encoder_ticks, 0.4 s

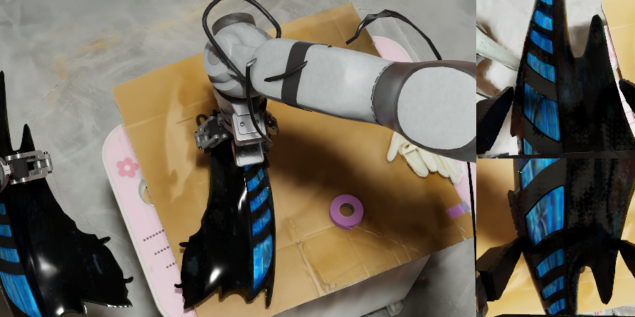R joints 38 79 -114 56 2 38 -38, 632 -131 130, 12 3 -99, 16 99 5, 85. L joints -57 -53 109 -88 -140 28 -22, 651 204 284, 45 -11 -88, -19 -98 3, 91. Camera 104 86 1271, 40 -17 -90, -39 -92 0
2476,2949,754,2680,2071,2477,1616,85,1395,1440,3284,1052,450,2369,1798,91

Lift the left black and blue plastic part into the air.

2452,2953,795,2663,1835,2527,1755,75,1376,1422,3318,1051,435,2356,1818,80
